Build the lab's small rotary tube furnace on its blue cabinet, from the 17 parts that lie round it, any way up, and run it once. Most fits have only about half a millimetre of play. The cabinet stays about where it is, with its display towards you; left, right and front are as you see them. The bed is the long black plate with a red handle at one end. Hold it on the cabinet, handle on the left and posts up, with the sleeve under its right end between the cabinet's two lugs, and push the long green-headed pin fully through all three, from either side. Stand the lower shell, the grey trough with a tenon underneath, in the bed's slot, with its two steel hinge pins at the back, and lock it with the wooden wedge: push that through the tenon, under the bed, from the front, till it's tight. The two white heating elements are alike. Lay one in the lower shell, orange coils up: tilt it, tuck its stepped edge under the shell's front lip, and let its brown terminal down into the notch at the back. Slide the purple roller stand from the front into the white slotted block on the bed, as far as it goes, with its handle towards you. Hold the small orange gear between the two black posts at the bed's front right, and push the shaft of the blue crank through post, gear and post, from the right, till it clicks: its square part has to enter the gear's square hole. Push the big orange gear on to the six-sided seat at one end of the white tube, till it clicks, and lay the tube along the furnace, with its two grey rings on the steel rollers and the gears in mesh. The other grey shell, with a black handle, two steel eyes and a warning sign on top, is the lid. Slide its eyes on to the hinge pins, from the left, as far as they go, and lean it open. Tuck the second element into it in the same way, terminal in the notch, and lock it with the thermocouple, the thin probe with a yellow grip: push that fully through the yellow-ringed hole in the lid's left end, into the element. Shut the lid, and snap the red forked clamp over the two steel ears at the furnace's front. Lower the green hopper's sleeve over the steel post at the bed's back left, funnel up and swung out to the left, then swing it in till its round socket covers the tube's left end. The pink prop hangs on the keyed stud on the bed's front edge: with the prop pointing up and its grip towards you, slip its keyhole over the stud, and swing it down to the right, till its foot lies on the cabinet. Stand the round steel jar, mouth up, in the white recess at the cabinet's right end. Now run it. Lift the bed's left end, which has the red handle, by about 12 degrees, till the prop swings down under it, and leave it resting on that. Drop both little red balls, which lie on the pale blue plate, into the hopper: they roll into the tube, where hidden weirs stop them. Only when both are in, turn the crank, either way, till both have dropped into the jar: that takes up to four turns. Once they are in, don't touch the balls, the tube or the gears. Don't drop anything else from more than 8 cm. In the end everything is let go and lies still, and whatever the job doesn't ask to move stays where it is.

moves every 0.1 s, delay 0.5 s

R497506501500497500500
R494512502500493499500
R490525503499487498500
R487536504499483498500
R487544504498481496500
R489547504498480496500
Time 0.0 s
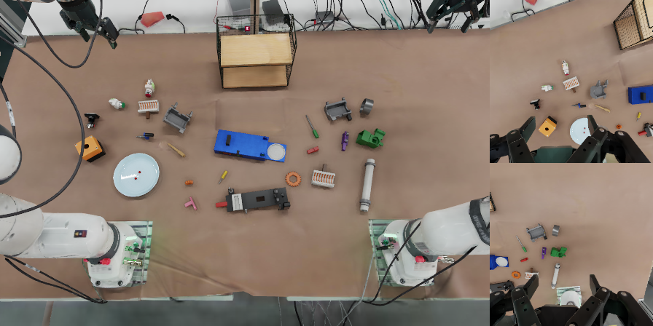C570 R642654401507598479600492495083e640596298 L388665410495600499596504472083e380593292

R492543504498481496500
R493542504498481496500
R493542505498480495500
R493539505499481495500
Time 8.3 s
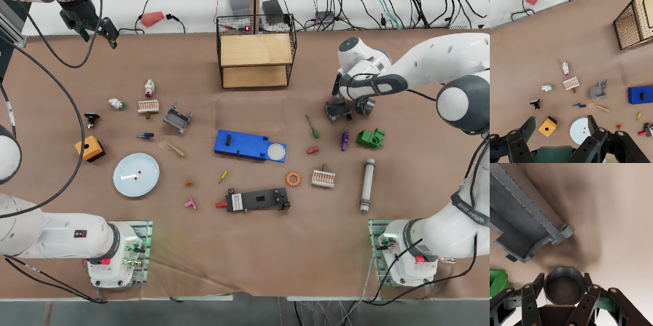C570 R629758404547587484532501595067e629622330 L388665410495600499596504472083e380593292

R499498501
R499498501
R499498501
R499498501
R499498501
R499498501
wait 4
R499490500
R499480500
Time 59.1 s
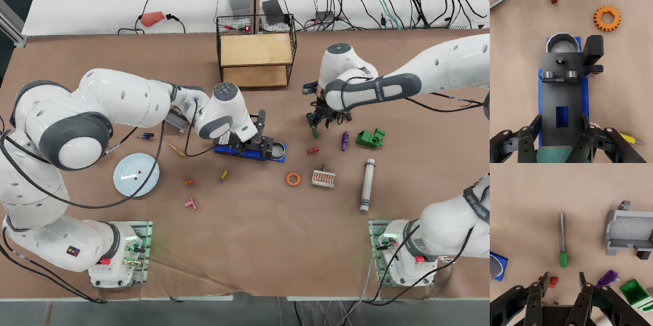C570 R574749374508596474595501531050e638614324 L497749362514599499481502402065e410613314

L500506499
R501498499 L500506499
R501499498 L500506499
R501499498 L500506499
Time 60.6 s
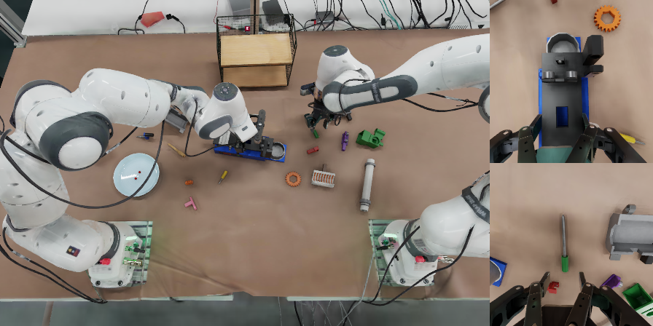C570 R573751375509596475595500531050e638615326 L497749362514599499481502402065e410613314

R498514501 L500506499
R497513502 L500506499
R497511502 L500506499
R497511502 L500506499
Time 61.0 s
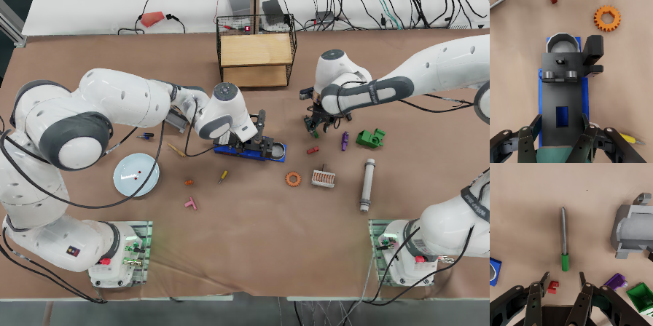C570 R574754372510595471595500532050e637617327 L497749362514599499481502402065e410613314

R497510501 L500506499
R498510502 L500506499
R498509501 L500506499
R498508502 L500506499
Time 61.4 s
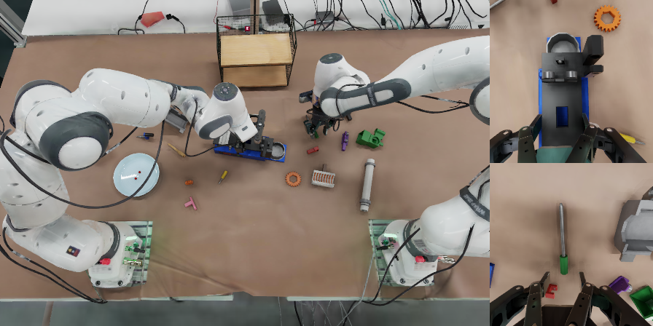C570 R574758371511595470595499532050e637619329 L497749362514599499481502402065e410613314

R498506502 L500506499
R498505502500501501460 L500506499
R498505502500501501460 L500506499
R498505502500501501460 L500506499
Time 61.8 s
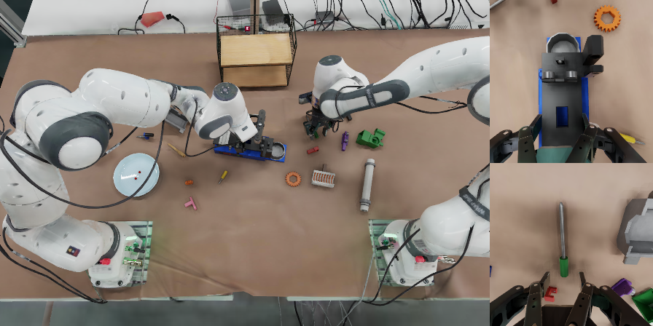C570 R574759370511595470595499532050e637620329 L497749362514599499481502402065e410613314

R498504502500501501466 L500506499
R498503501500500500482 L500506499
R498502501500500500487 L500506499
R499502501500500500487 L500506499
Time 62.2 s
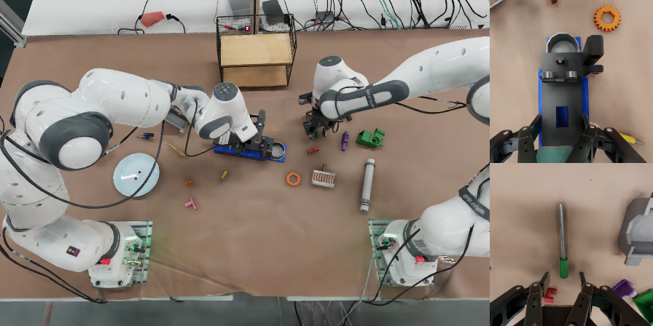C570 R574760370510595470595500532042e637620330 L497749362514599499481502402065e410613314

R499502501500500500487 L500506499
R499502501 L500506499
R499502500 L500506499
R500502500 L500506499
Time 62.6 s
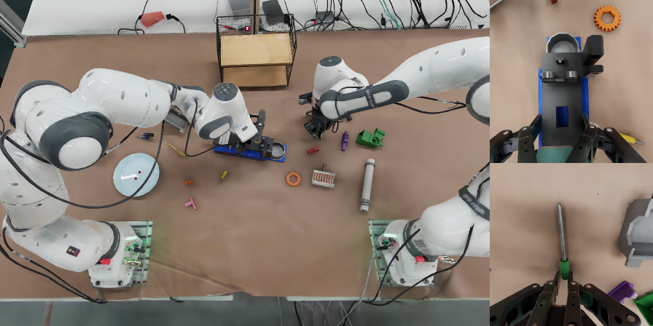C570 R574761371510595471595500531013e637621330 L497749362514599499481502402065e410613314

R500502500 L500506499
R500502500 L500506499
R500502500 L500506499
R500502500 L500506499
R500502499 L500506499
R500502499 L500506499
R500502499 L500506499
R500502499 L500506499
R500502499 L500506499
R500502499 L500506499
R500502499 L500506499
R500502499 L500506499
R500502499 L500506499
R500502499 L500506499
R500491499 L500506499
R500481499 L500506499
R498464502 L500506499
R495447503 L500506499
R494441504500493504490 L500506499
R494441504501486507490 L500506499
R497448502502479510490 L500506499
R499457499502476511490 L500506499
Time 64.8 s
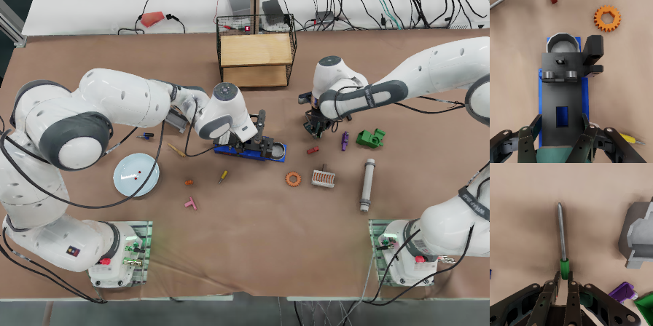C570 R573760372510595471595500531013e637620330 L497749362514599499481502402065e410613314

R499463497503475511490 L500506499
R498468497503474511490 L500506499
R497470497505474511490 L500506499
R497472498506474510490 L500506499
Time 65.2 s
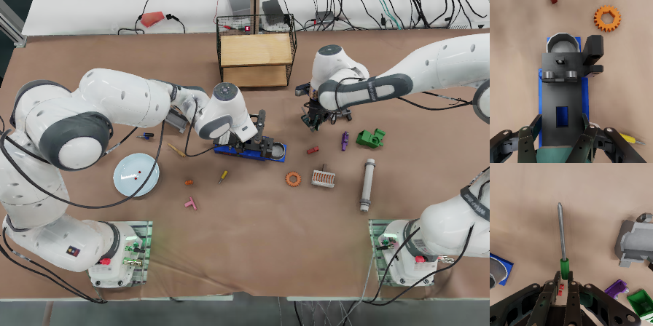C570 R569750376507596474592503538013e638618328 L497749362514599499481502402065e410613314

R497473499507473509490 L500506499
R498474501508473508490 L500506499
R498476503510473507490 L500506499
R498478504511473507490 L500506499
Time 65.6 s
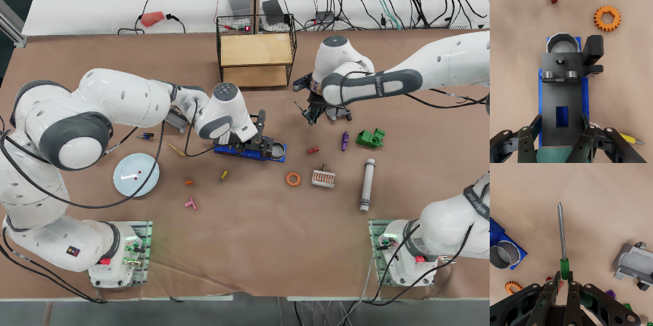C570 R565743379501598479580512559013e640615326 L497749362514599499481502402065e410613314

R498480504512472506490 L500506499
R497482504512472506490 L500506499
R496484504512472505490 L500506499
R495485505512473505490e503488487 L500506499
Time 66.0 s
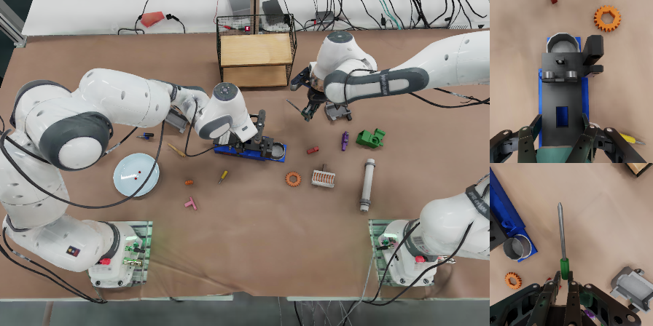C570 R560738382493598484561517577013e643615325 L497749362514599499481502402065e410613314

R494487505512473505490e503490489 L500506499
R493489505513473505490 L500506499
R492491505513472504490 L500506499
R491492505513472504490 L500506499
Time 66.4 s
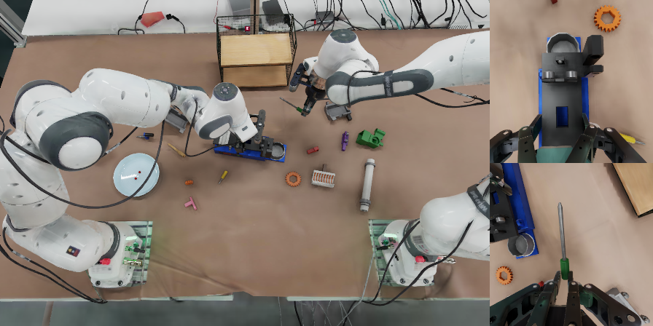C570 R556735387487599492538512592013e645614324 L497749362514599499481502402065e410613314

R490494505513473504490 L500506499
R488495506513473504490 L500506499
R487498506513473504490 L500506499
R486499506513473504490 L500506499
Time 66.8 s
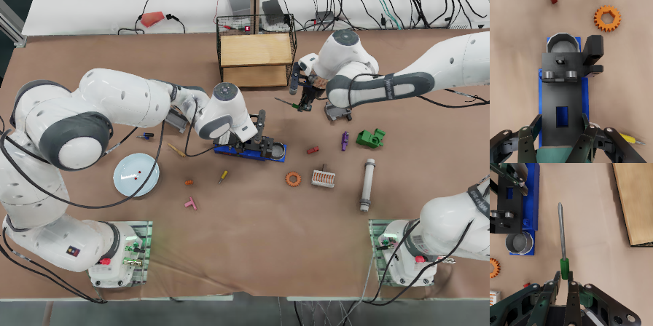C570 R552733391482598501514502599013e645614324 L497749362514599499481502402065e410613314

R486500506514473503490 L500506499
R486501507515474502490 L500506499
R487503508515474501490 L500506499
R486504508515474501490 L500506499
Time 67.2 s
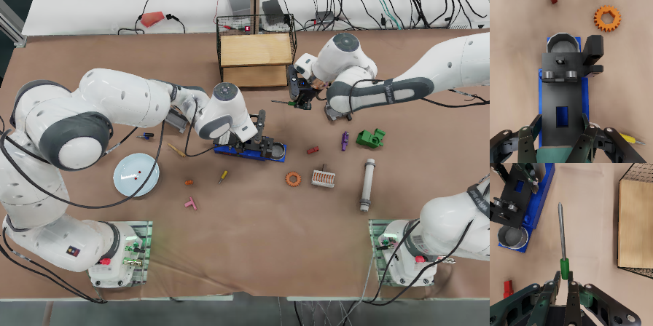C570 R548732395477597509489488599013e645615325 L497749362514599499481502402065e410613314

R485504509516474500490 L500506499
R485504511517475500490 L500506499
R484504512517475499490 L500506499
R484505512518475498490 L500506499
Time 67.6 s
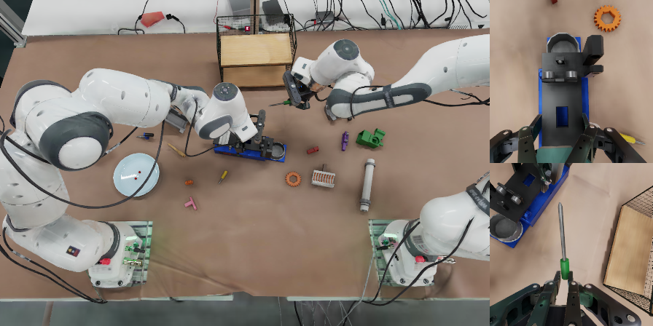C570 R543734398470594516466473590013e646618328 L497749362514599499481502402065e410613314

R484505512518476498490 L500506499
R484505512519476498490 L500506499
R485506511519476497490 L500506499
R486506511519476496490 L500506499
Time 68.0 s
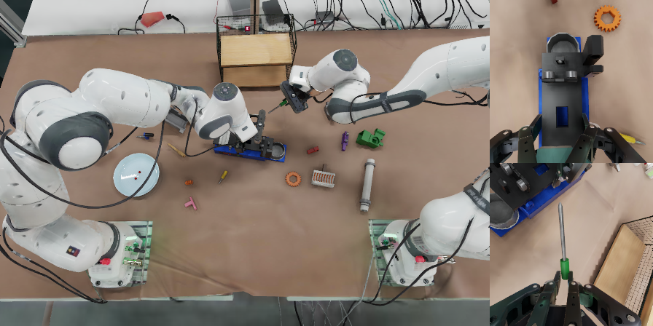C570 R538737401464590523447460574013e645622331 L497749362514599499481502402065e410613314

R485508511519477496490 L500506499
R483510511519478496490 L500506499
R483510507514485497490 L500506499
R484508504509492499490 L500506499
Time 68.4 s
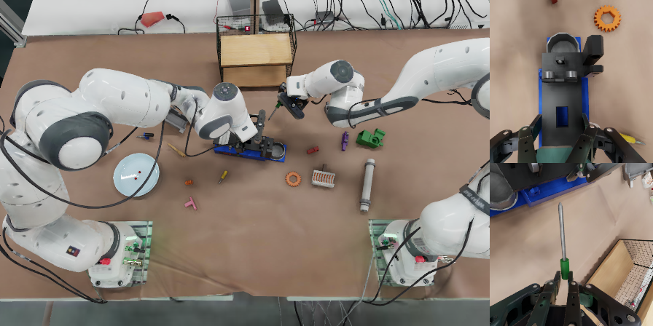C570 R534741403459586529431449552013e641626334 L497749362514599499481502402065e410613314

R486504502505497500490 L500506499
R489499502504499501490 L500506499
R493494504503500501490 L500506499
R496490504 L500506499
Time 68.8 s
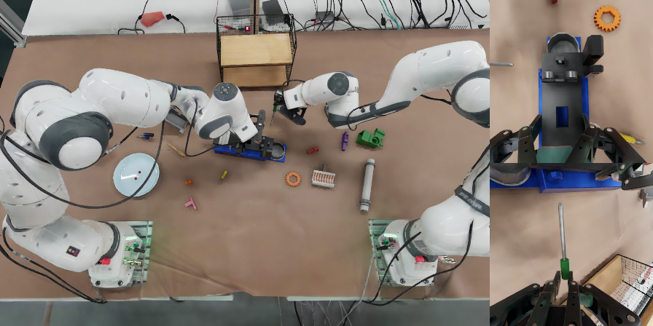C570 R530747404455583534420446526013e636630336 L497749362514599499481502402065e410613314

R497487502 L500506499
R498485500 L500506499
R498485498 L500506499
R498485498 L500506499
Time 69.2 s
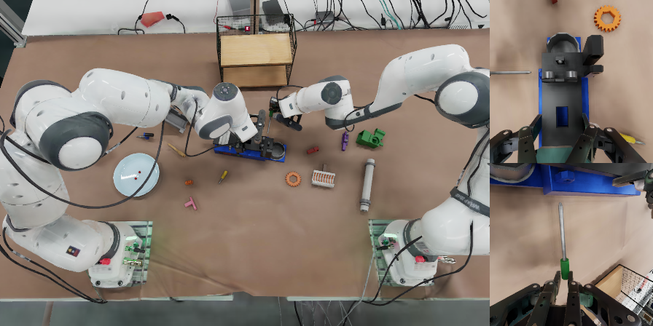C570 R526753402454582534418446519013e631634338 L497749362514599499481502402065e410613314

R499484499 L500506499
R500484501e497486492 L500506499
R501484502 L500506499
R502484503 L500506499
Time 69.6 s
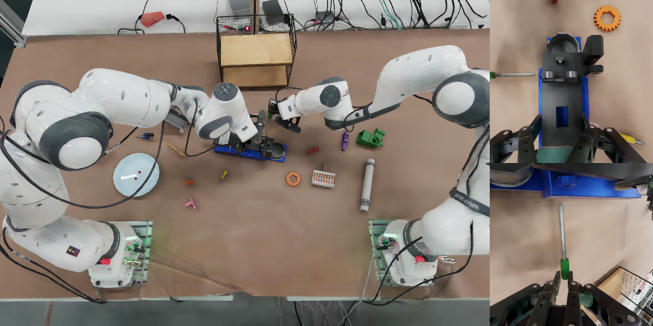C570 R525755401453581534419445519013e630635338 L497749362514599499481502402065e410613314

R502482504 L500506499
R502482504 L500506499
R502482504 L500506499
R503485503 L500506499
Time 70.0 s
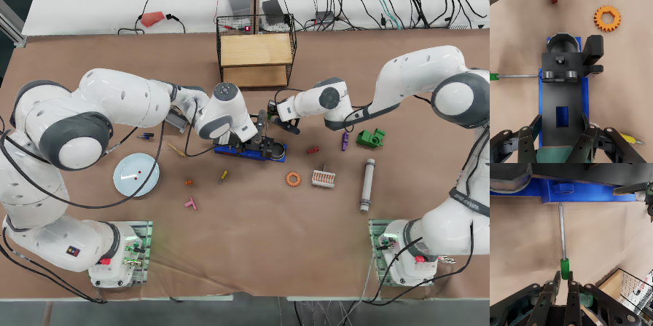C570 R524755400453581534419445519013e630635338 L497749362514599499481502402065e410613314

R504489501 L500506499
R505495498 L500506499
R505501497 L500506499
R505504497 L500506499
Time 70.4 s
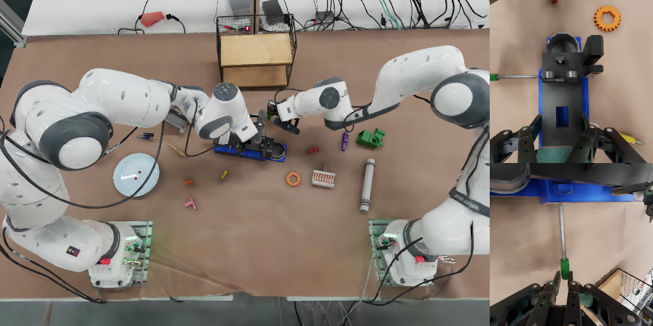C570 R523754400453581535419444519013e629634338 L497749362514599499481502402065e410613314

R503505498 L500506499
R501503500 L500506499
L500506499
R498500502 L500506499
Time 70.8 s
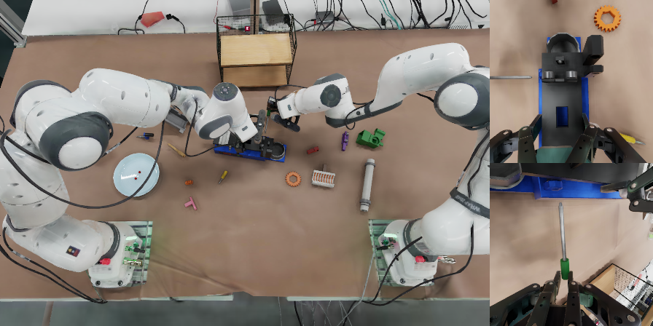C570 R523750401453580537419444518013e629632337 L497749362514599499481502402065e410613314

R498500502 L500506499
R498500502 L500506499
R498500502 L500506499
R498500502 L500506499
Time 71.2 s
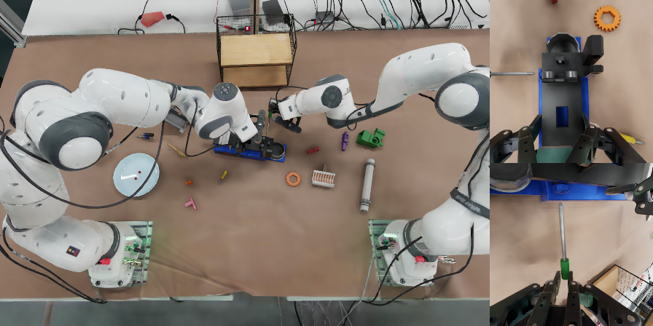C570 R525751400453581536419445518013e629631336 L497749362514599499481502402065e410613314

R498500502 L500506499
R498500502 L500506499
R498500501 L500506499
R498500501 L500506499
R498500500 L500506499
L500506499
L500506499
L500506499
L500506499
L500506499
R498502498 L500506499
R497503496 L500506499
R497503495499499500490 L500506499
R496504494 L500506499
R497504494 L500506499
R498504495 L500506499
R499504495 L500506499
R499504496 L500506499
R499504496 L500506499
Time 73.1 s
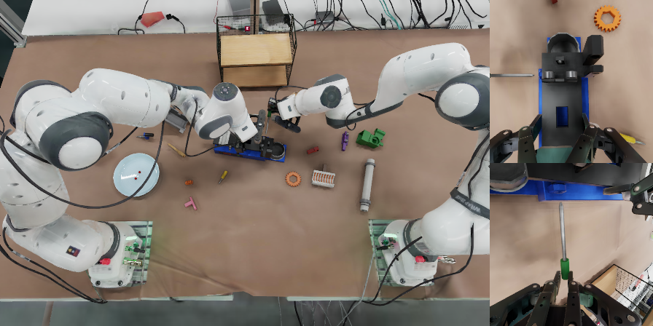C570 R524750400453581537419445518013e629631336 L497749362514599499481502402065e410613314

R499504496 L500506499
R500503497 L500506499
R500502498 L500506499
L500506499
L500506499
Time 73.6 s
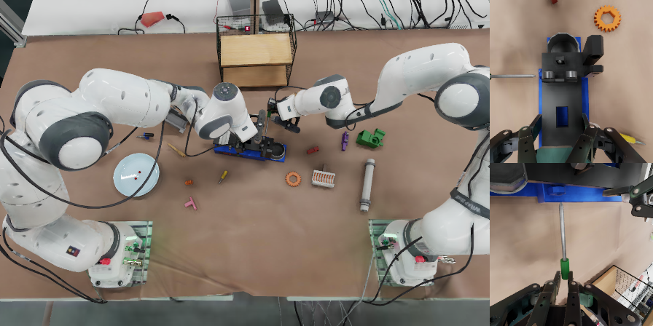C570 R524750400453581536419445518013e629631336 L497749362514599499481502402065e410613314

L500506499
L500506499
L500506499
R501498500500499497490 L500506499
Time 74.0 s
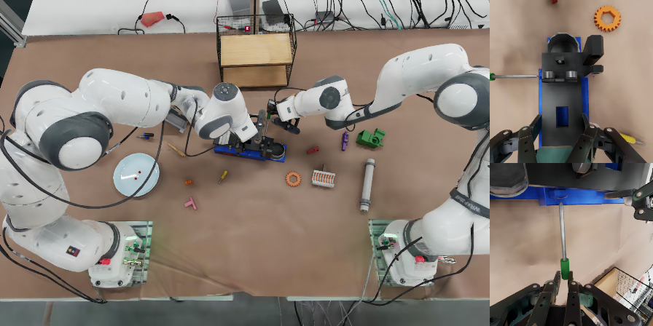C570 R523751399453581536419445518013e629632336 L497749362514599499481502402065e410613314

R501497500500499494490 L500506499
R501497500500499493490 L500506499
R503496499501500492490 L500506499
R504495499501500494490 L500506499
R505494499502500496490 L500506499
R507493500502500497490 L500506499
R508493500 L500506499
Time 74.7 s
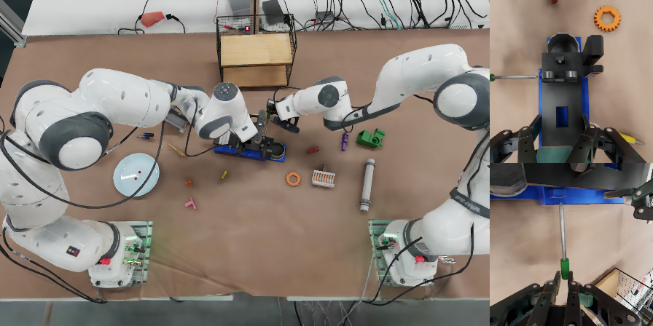C570 R523752399455582534417447519013e628632336 L497749362514599499481502402065e410613314

R508493501 L500506499
R507493500 L500506499
R506494500 L500506499
R504496500 L500506499
